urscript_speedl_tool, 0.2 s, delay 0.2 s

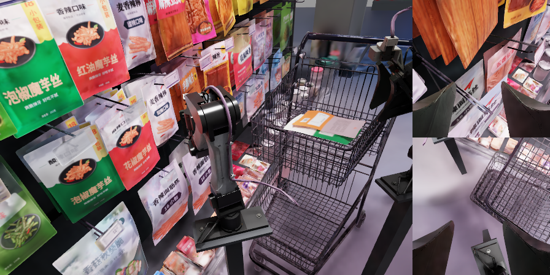R 390 374 575, -75 65 13, 17 0 99, 59. L -107 542 885, -9 4 99, 100 1 9, 55. Camera 1431, -7 58 81, 99 12 0

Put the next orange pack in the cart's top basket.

speedl(in_tool([0.000, 0.000, 0.000, 0.00, 0.00, 0.00]), a=5) # right
rq_move(78) # right
speedl(in_tool([-0.006, -0.021, 0.024, 0.02, -0.01, 0.01]), a=5) # left
rq_move(90) # left
